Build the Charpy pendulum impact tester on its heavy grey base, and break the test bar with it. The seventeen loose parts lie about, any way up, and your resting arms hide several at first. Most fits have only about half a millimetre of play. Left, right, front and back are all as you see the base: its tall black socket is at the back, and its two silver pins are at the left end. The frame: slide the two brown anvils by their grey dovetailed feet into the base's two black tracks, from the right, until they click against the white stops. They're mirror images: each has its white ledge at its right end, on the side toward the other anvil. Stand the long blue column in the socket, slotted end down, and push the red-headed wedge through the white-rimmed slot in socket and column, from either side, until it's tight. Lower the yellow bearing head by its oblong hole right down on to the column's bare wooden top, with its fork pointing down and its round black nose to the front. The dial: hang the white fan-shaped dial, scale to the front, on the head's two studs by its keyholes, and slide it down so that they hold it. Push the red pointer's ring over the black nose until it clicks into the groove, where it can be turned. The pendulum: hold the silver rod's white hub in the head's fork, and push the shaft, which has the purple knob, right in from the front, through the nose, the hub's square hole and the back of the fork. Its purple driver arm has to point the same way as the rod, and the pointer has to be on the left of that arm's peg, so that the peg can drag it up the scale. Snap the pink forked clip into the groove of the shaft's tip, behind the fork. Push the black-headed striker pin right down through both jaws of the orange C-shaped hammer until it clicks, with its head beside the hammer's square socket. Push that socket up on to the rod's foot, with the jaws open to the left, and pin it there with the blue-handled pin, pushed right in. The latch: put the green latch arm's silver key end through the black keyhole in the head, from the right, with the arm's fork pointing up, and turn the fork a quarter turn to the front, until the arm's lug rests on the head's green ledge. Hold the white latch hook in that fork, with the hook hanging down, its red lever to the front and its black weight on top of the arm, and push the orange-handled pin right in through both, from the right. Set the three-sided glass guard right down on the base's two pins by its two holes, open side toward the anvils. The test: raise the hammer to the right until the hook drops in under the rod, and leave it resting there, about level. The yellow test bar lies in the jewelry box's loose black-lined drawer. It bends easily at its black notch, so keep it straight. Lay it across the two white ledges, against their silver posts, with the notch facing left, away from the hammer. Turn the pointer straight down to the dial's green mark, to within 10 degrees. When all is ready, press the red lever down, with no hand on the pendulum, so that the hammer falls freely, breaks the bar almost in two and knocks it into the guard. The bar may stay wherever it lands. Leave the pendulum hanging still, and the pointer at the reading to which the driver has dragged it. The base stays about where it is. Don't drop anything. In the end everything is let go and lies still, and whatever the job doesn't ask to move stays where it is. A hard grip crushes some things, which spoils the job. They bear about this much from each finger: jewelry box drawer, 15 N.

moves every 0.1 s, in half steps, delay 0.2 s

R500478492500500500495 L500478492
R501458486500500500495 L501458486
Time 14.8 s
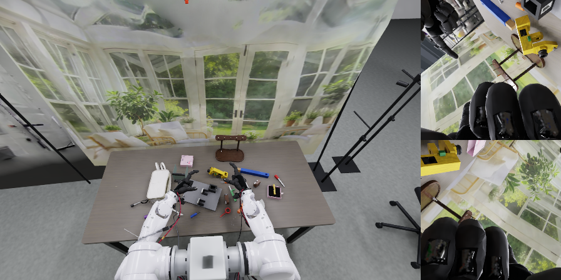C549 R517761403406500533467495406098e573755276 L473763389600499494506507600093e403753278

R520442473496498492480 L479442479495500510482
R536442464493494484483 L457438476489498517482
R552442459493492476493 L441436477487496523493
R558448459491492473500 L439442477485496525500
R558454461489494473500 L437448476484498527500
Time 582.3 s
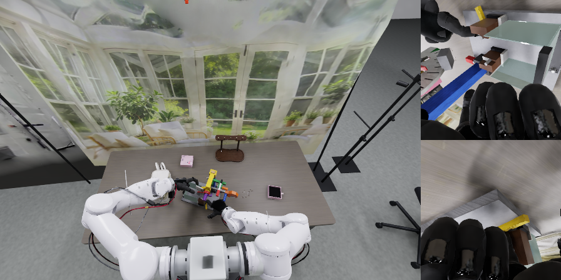C549 R492811367443582491516500401078e591731316 L465773384577544455521549584073e380688323

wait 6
R500500496
R502500494
R505500490
R505502488
R505502488
R505502488
R505502490
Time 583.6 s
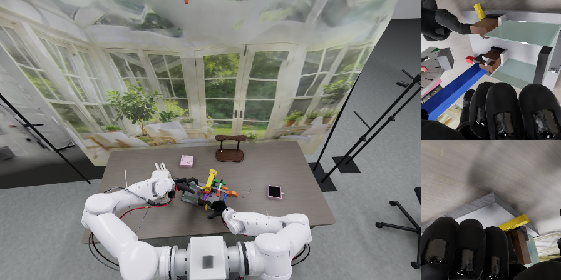C549 R492811366443582491516500401078e592731316 L465773384577544455521549584073e380688323

R504504494
R504504496
R504504496
R502504496
R502504498
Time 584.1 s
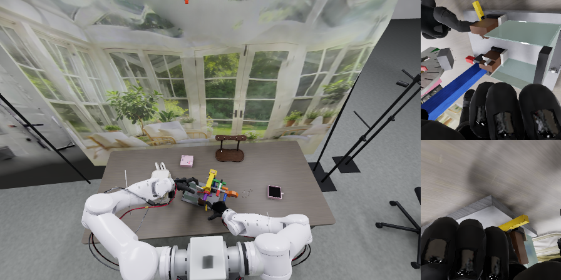C549 R492811364443582491516501401078e592731315 L465773384577544455521549584073e379688323

R500500500
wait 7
R504482498 L477506481508508502460
R508466498 L456510459516514507460
R506464502 L460512466510508507472
R526470509 L464508464510510505493
R549476511 L456508457516514507500
R545482513 L462510464512508505500
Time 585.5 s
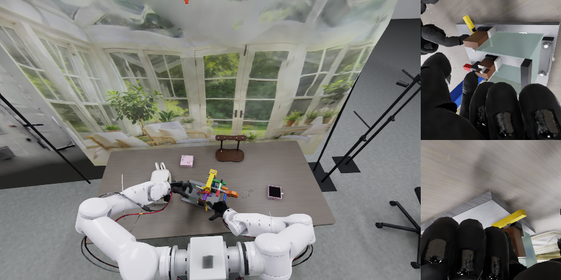C549 R494807363444582489517499401078e595728314 L458775378572551453526543586026e375688317

R547486513 L464508464512510505500
R553488511 L456510455516514507500
R549492513 L462510466512508505500
R521492511 L464510464514510505500
R502490508 L458512456520518507500
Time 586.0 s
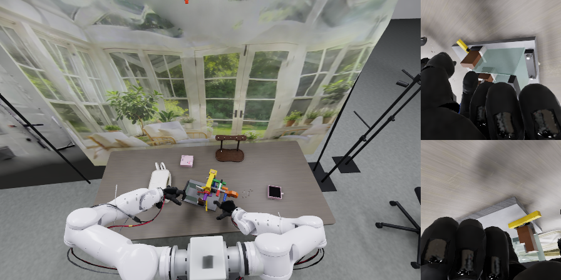C549 R506806363444582489517499401078e602722310 L449777369564561453533534588024e370688308

R498490508 L466510462514512507500
R496490508 L472512466516512507500
R496490508 L468514460524520509500
R496490508 L468518456525522511500
R496492506 L476516461525522511500
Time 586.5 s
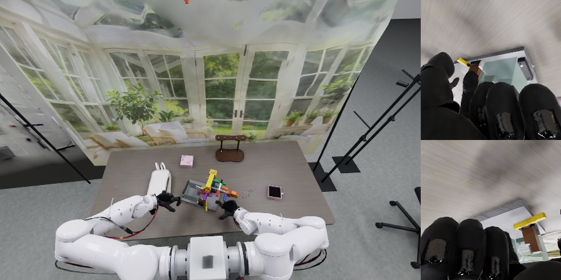C549 R509806364444582490516499401078e603721309 L439781359552573456544522587024e366689296

R498496504 L486514467527522512500
L490516469527522512500
L495516474526522509500
L499518474526522509500
L505518478525524511500
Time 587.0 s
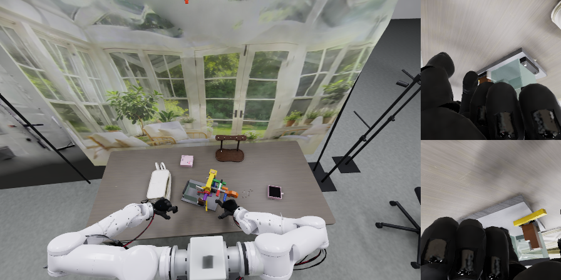C549 R508805364443582491516500401078e603721309 L434785351536587466558508581024e364690287

L509518480525524511500
L517516487525524511500
L521518487525524511500
L527516491525524511500
L531518492525524511500
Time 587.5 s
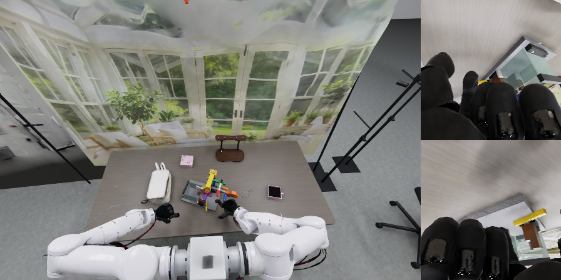C549 R508805364443582491516500401078e603721309 L436789347519597484575496566024e364691286

L538516496527524512500
L542518498525524511500
L548518503525524513500
L552518507525526513500
L561514513525526511500e531504584
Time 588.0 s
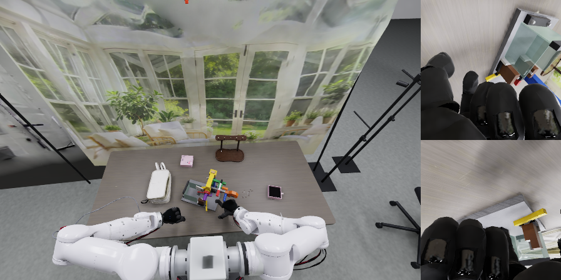C549 R508805365443582491516500401079e603721309 L444793348507600507588491547024e366691296

L567514522525524511500
L543512510514516507500
L543510514512512505500
L555510527518514509500
L551504521514514507500
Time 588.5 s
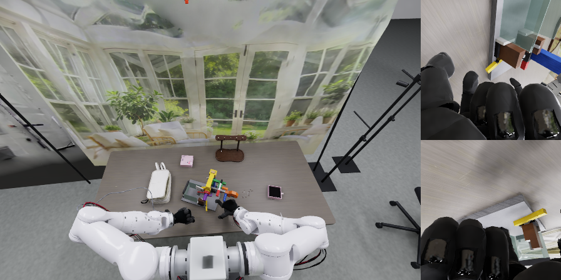C549 R508805365443582491516500401079e603721309 L457796351501597525595492529024e373693313

L551504521512512505500
L556508531516512507500
L549504523512512505500
L547504521512512505500
L547506525514510505500
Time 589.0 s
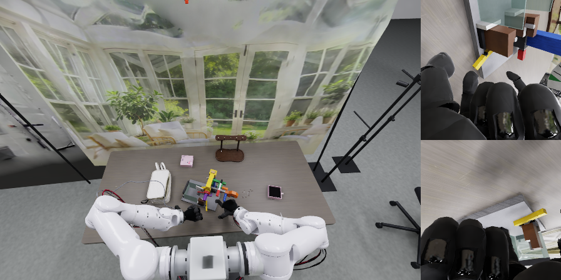C549 R508805365443582491516500401079e603721309 L468798357498593536598495519024e381696324

L551504525512510505500
L527504514506506502500
L521502511506506502500
L521504511506506502500
L525502511506506502500
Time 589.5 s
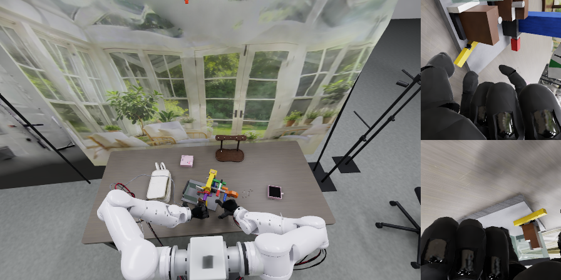C549 R508805365443582491516500401079e603721309 L478799362498589545599497510024e390698332

L519502511506504502500
L518502509504504502500
L516502507504504502500
L516502507
L516502507504502502500
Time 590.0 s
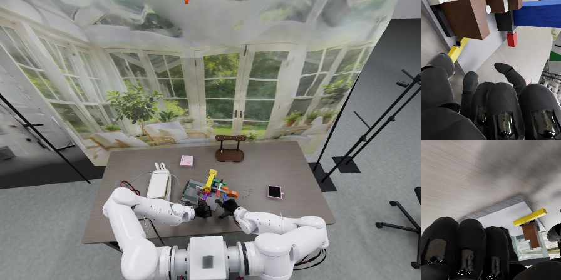C549 R508805365443582491516500401079e603721309 L483800365498587549600499506024e394699335

L512502507
L508500504
hold
hold
hold
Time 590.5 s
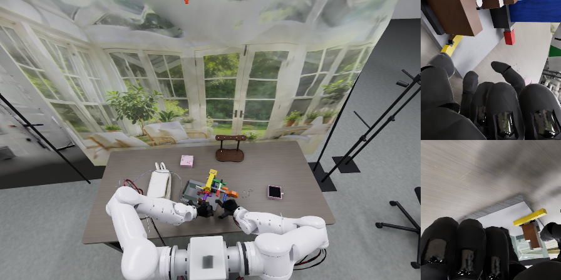C549 R508805365443582491516500401079e603721309 L486800366498586551600500505024e396700337

hold
L500506498502500500500
L500512496504500498500
L500516494506500498500
L498518492
L500516492504500500500
L500516494
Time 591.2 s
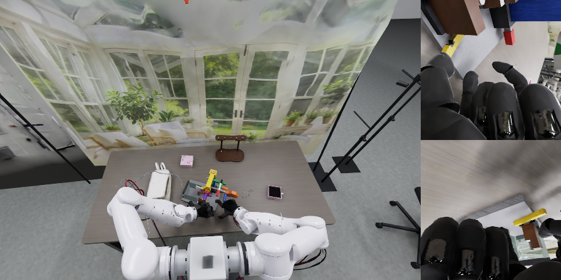C549 R508805365443582491516500401079e603721309 L486802366498585553600499505024e397702337

L500516492504500500500
L498516494506500500500
L500518492
L498518494504500500500
L500516498
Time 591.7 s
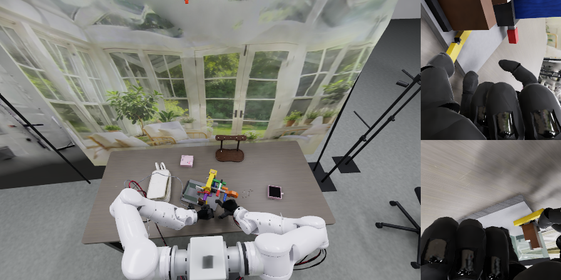C549 R508805365443582491516500401079e603721309 L486805365498582557600499505024e398705337

L498516500
L500516504
L500510502
L500510502
L500510504
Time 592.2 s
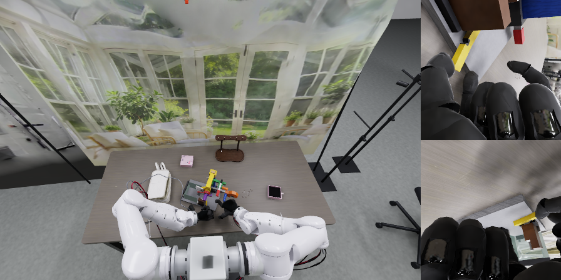C549 R508805365443582491516500401079e603721309 L486809365498581558600499505024e400708337

L500514506
L502508504
L502506502500500498495
L502504502500500498495
L500506502
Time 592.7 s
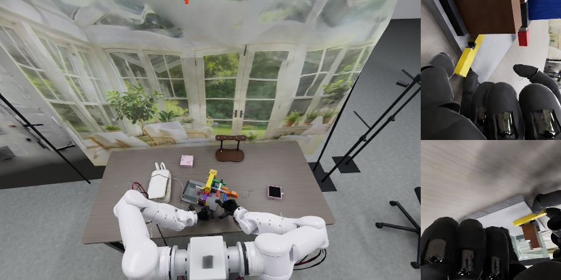C549 R508805365443582491516500401079e603721309 L486811366498581558600499505023e401710337

L502506502
hold
hold
hold
hold
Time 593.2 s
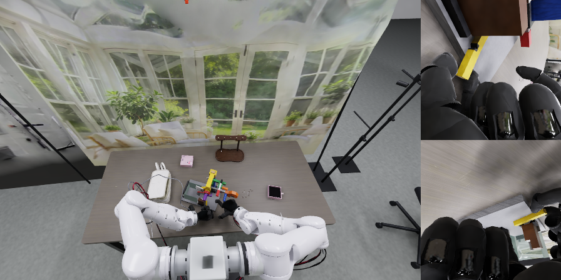C549 R508805365443582491516500401079e603721309 L486813366498581558600498505019e401711337

hold
hold
L500500500500500500482
L500500500500500500482
hold
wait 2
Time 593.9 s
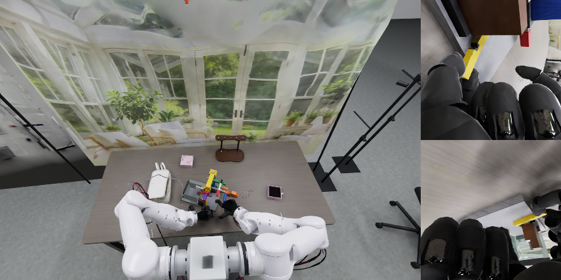C549 R508805365443582491516500401079e603720309 L486813366499581558600498505008e401710337

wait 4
R524494495488508503460 L505480488
R549490491474518507460 L511462479
R563488492470522504472 L506446464
R559486491472520504492 L496442456
R538490494482512503500 L492460467
R540490496482512503500 L486464465
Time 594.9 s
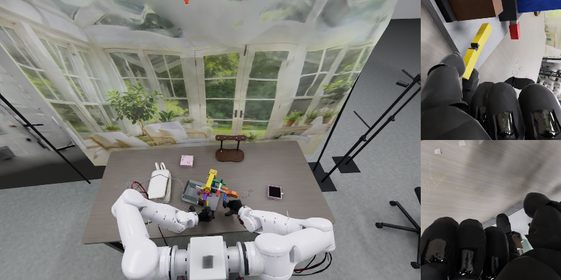C549 R517803363439577483505483402031e607715305 L487805362499581558600498505008e399707337

R545490490476516505500 L476458459500498502496
R540490496484512503500 L482466463
R533490492482512503500 L476468473494488498496
R533492484472518506500 L463464476490476495496
R535492482468520506500 L462478492488468493496
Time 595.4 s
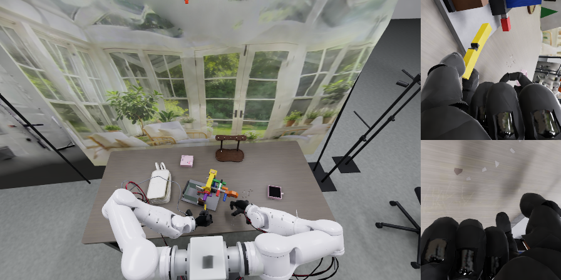C549 R526802360434571477495465406028e611709301 L484796353497582557600498507008e392701334

R529492482470518506500 L471494510486466491496
R519492479469518508500 L475504523486464491496
R515496475469518508500 L478506527488464491496
R510498472467518508500 L478510529488464493496
R506498472467518510500 L476512531486464493496
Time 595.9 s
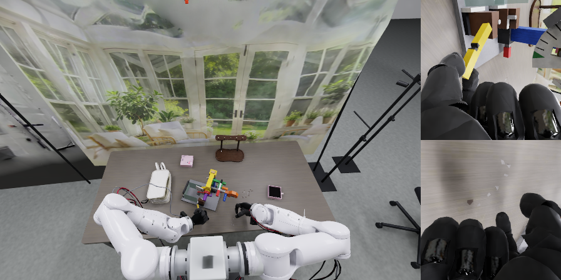C549 R532800355425560471485442420028e613705298 L477793353489588547594494533007e386700329

R501496474469518510500 L476512529486466491496
R501496474467516510500 L476510529486466491496
R496496472467516510500 L477510523486464493496
R491496475469516510500 L477508519486464493496
R483494473467516512500 L476510507484466493496
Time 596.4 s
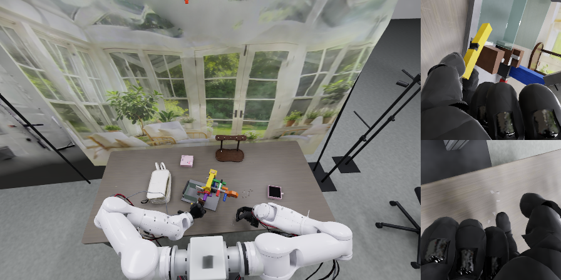C549 R532799348415542468481420444028e613703297 L471796360483594531579494561007e385704327

R479492473467516514500 L474508501482468493496
R473490474469516514500 L474506495480468493496
R473490474467516514500 L474504491480468493496
R469490474467514514500 L475504485480468493496
R469490476469514514500 L473504482480468491496
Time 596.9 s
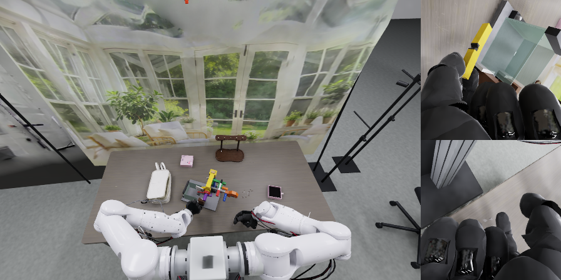C549 R527796341406521473486404475028e613704298 L464798361482598508554503584007e383707324

R465488478469514516500 L473504482480468491496
R465486480469514518500 L473504482480468493496
R463486486469514518500 L475504481478470493496
R461486490469516518500 L477502481478470491496
R456484492469516518500 L477502481478468491496
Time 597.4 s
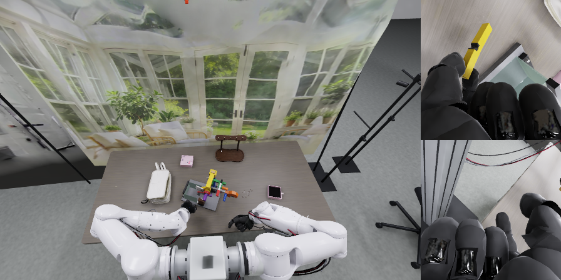C549 R518793336401500483499400504028e612708300 L457800357490598486529517594007e380708319

R456484492471514518500 L481502479478470491496
R454482495471514520500 L485502477478472491496
R454484497471514520500 L487502477479472489496
R454486499471514520500 L491502475477472489496
R452488501471516520500 L493502476477472489496
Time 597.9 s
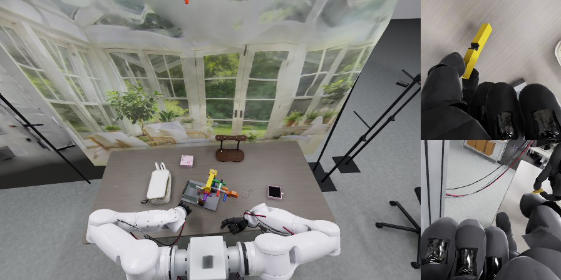C549 R507788336402480500519406529028e609714302 L453801351505594465506535594007e377709314

R450490505471516520500 L495502476477472489496e489512473
R448494507473516522500 L495504476477474489496e489512473
R445498513473516522500 L495504474475474487496
R445500515473516522500 L495504476475474487496
R443502521473516524500 L495502478477474489496
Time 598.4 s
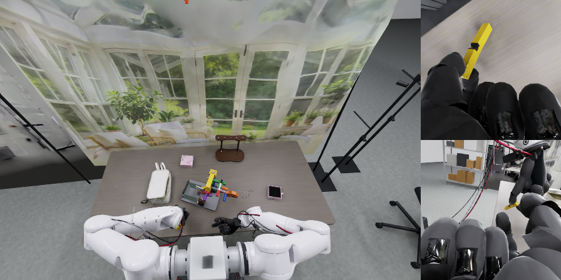C549 R496784337408466519539419545028e605721304 L452801345523584450490553585007e375711309

R443504523475516525500 L497500478477474489496
R441504523475516523500 L501498482477474487496
R441504523473518522500 L501498486477474485496
R441502523473518524500 L505494490475476483496
R441504521475518525500 L504492492475476483496
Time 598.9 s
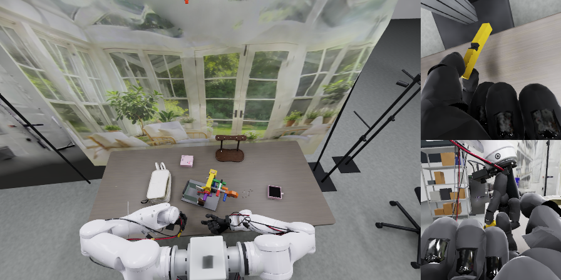C549 R482784344421455541561442554028e595734307 L452802338545567441480572567007e373712305

R463504512485510513500 L508488496477476483496
R486504501496502504500 L508488498477476483496
L510486501477478481496
L510486501477478481496
L510484501477478481496
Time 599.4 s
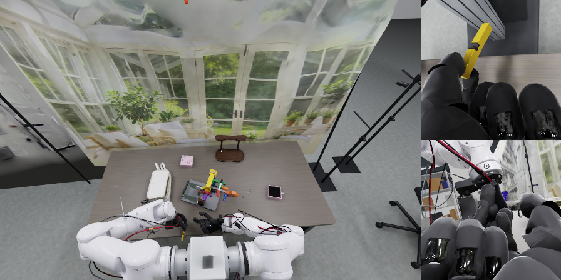C549 R472785348433453557574460554028e586742307 L455799336569541441482589542007e372712301

L510484501477478481496
L508482504477478479496
L508480504479478479496
L502476508479478479496
L499472510479478477496
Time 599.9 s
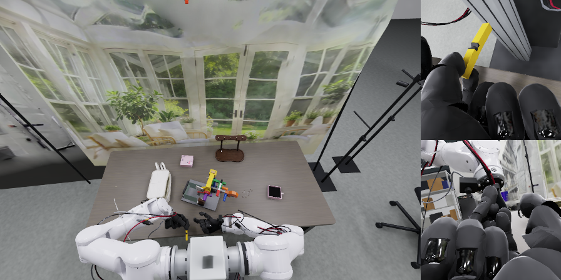C549 R472785348433453557574460554028e586742307 L459794336585515450494598520007e371713299

L493468518481478475496
L491464520481478475496
L487460523483478475496
L487458525485480473496
L484458527485480473496
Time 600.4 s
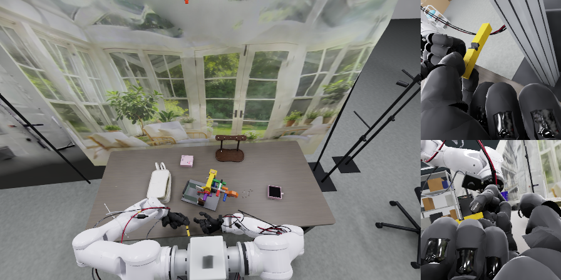C549 R472785348433453557574460554028e586742307 L459786339593490466513599504007e370713296

L484458527483480473496
L484460529483480473496
L486462531485478473496e498494502
L492474542485480473496e505504512
L495486548485482475496
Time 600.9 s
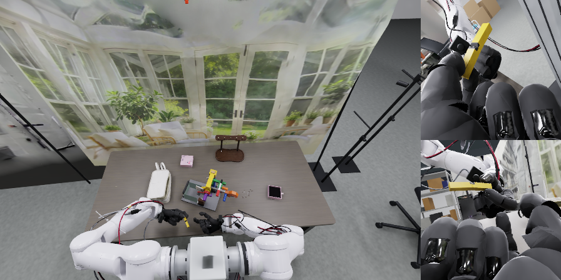C549 R472785348433453557574460554028e586742307 L456773347591460489540591494007e370713294

L509512551491488485496
L514530543496496494496
L516530537
L509518523
L507516516
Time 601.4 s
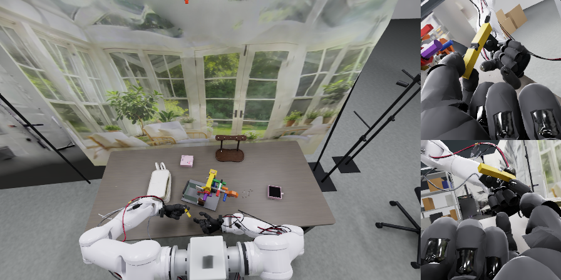C549 R472785348433453557574460554028e586742307 L457774358584446502554584492007e373718299

L507518514
L507518514
L505514512
L505512510
L506510508
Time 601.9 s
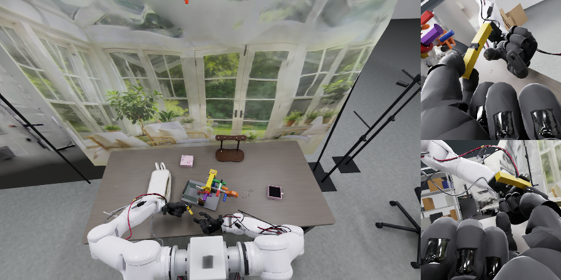C549 R472785348433453557574460554028e586742307 L459778362584446502554584492007e377722303

L504510508
L503510510
L504510508
L502506502
hold
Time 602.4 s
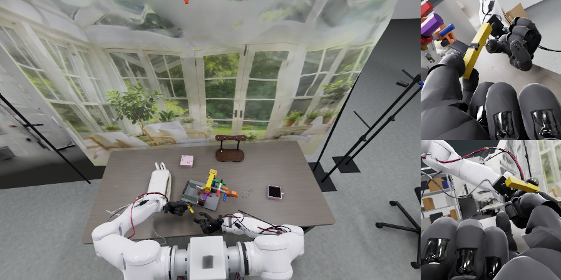C549 R472785348433453557574460554028e586742307 L460781365584446503554584492007e379724306

hold
hold
R491494510504492504500
R481490521508486508500
R476486533512484509500
R476488533512484507500
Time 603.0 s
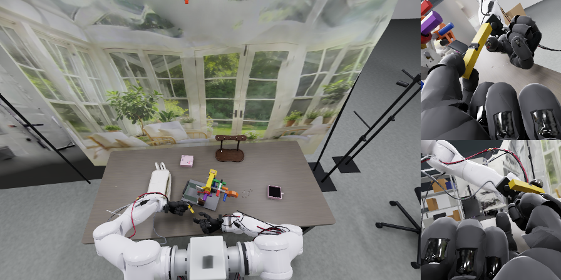C549 R471785348432451555573461556028e585743307 L461781365584446502554584492007e380725306

R485492523508490504500
R487492515
R488494507
R487490509
R487488511
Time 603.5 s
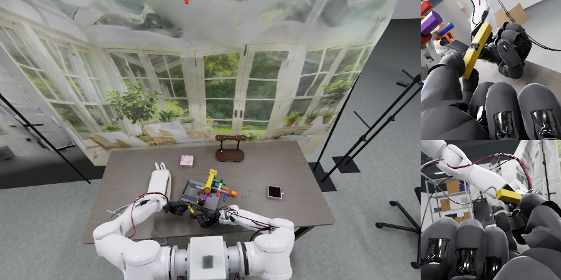C549 R467782353430444544569461560028e577744314 L461781365584446502554584492007e380725306

R487486511
R485486509
R490488507502500500491
R494492506502500500491
R496494506
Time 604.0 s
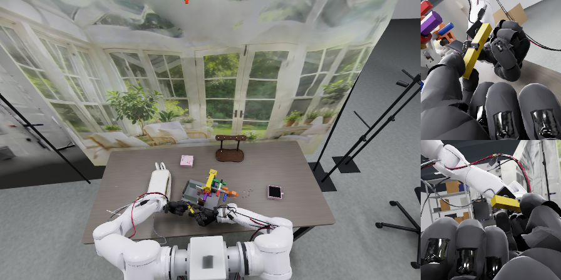C549 R463780355430444544569461561025e576744316 L460781365584446502554584492007e380725306

R496494506
R498496504
R498496502
R500496502
R500498502
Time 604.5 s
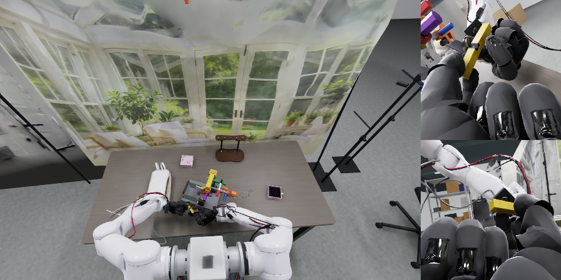C549 R463779356430444544569460560018e575744316 L460781365584446502554584492007e380725306

hold
hold
R500498502500500500482
R500500502500500500482
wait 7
R500500500498502498496
R500498500494504496496
R500498500494504496496
